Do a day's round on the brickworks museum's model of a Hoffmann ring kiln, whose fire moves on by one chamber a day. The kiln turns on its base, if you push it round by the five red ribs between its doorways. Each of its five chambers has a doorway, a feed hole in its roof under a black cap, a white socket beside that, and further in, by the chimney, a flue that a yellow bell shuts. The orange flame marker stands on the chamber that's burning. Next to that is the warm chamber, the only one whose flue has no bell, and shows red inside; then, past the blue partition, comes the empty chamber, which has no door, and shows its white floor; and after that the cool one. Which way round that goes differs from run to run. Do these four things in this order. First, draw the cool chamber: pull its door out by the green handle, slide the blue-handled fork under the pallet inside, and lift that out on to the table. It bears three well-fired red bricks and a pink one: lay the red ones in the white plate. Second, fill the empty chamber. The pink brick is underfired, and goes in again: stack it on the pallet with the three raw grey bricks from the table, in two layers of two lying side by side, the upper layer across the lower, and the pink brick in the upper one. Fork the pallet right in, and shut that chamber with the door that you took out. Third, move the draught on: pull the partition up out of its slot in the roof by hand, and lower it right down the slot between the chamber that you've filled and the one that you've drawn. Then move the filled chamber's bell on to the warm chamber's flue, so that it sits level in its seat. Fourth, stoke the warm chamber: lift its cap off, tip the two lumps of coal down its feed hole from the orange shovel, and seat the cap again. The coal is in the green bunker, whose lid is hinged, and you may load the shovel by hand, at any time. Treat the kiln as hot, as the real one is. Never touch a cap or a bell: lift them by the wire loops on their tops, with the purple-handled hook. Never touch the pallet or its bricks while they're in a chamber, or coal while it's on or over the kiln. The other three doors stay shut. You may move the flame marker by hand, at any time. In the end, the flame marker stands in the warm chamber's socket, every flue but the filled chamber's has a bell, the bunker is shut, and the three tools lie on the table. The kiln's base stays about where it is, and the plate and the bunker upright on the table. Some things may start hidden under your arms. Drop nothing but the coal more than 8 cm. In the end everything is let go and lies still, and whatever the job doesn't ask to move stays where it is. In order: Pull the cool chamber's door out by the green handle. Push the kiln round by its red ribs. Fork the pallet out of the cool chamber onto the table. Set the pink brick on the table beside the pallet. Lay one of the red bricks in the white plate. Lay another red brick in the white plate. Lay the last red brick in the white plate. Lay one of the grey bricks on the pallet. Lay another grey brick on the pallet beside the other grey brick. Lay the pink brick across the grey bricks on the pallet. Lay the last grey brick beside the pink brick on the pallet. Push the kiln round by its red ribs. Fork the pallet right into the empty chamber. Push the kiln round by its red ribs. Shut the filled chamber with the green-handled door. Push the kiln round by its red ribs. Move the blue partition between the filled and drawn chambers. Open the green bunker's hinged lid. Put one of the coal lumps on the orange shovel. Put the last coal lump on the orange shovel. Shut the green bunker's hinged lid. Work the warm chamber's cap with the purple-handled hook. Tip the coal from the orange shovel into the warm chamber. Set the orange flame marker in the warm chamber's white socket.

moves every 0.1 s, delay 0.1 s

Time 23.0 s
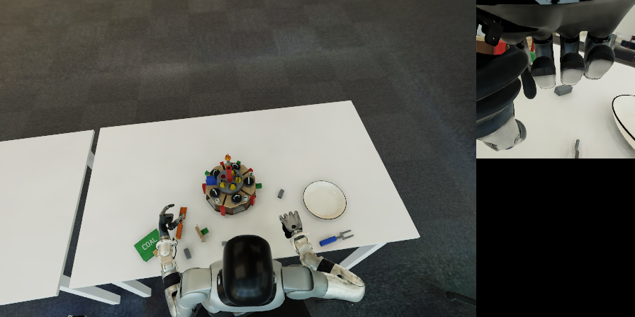C556 R546763343506597523529520407031e579719281 L436751355568485572428505569049e448747272

R529496496500503498500
R535497495500504496500
R544499491498504494500
R532496497500503496500
R531496497500503496500
